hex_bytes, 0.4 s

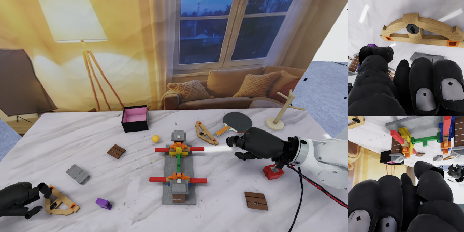R 189 427 279, -60 80 6, 44 39 -81, 18, tips -52 -116 189, -42 -142 197, -50 -116 104, -25 -109 113, -14 -106 107. L -442 546 161, 71 70 -9, 15 -3 99, 21, tips -19 123 206, -7 139 205, -23 116 122, -2 109 119, 11 106 112. Camera 619, -1 69 72, 100 2 0

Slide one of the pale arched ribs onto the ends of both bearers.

8528107908997FA88FC7D8008008008008008008008008008008008008008008008E57AB7D67FD8187CCC37800800800800800800800800800800800800800800800
